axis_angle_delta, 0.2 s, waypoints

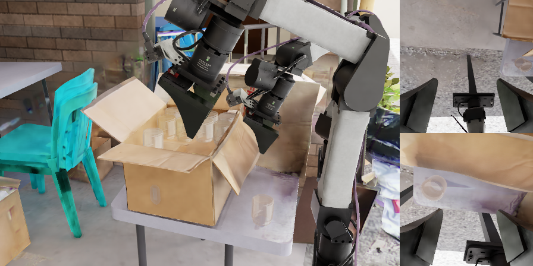R 200 -100 203, 44 3 -90, 15 -99 4, 79. L 280 272 399, 48 -1 -88, 1 -100 2, 87. Camera 72 996 693, 25 -89 -39, -96 -27 -1

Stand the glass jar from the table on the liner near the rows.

right position: 0.1 2.8 -2.8; rotation: 0.24 -0.86 -0.44 5.5; gripper: 7.8
